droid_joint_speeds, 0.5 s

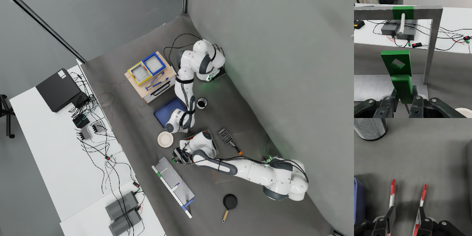R joints 12 33 22 -111 3 121 -145, 395 -183 35, -43 4 -90, 4 100 3, 39. L joints -37 34 -13 -88 70 130 -100, 632 22 239, 75 12 -65, 16 -99 1, 20. Camera 563 -58 1479, -8 -15 -99, -86 50 0

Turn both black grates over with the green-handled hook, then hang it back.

[0.00, 0.00, 0.00, 0.00, 0.00, 0.00, 0.00, 0.53, 0.00, 0.00, 0.00, 0.00, 0.00, 0.00, 0.00, 1.00]
